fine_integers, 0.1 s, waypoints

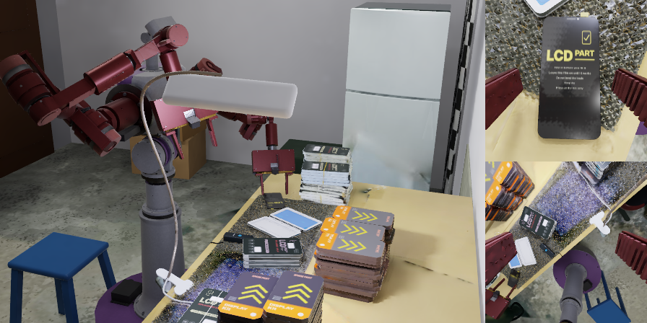R 349 -395 390, 30 0 -96, -66 -72 -20, 92. L 396 185 36, 21 -45 -87, -91 -42 0, 84. Camera 949 -1674 865, -32 88 -34, 94 35 0
34874,-39512,38991,-27849,11254,-4246,9200,39610,18506,3617,23583,-15023,6263,8431

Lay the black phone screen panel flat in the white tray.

34849,-39485,38951,-27854,11249,-4215,9200,39538,18315,3140,23526,-14994,6344,8295
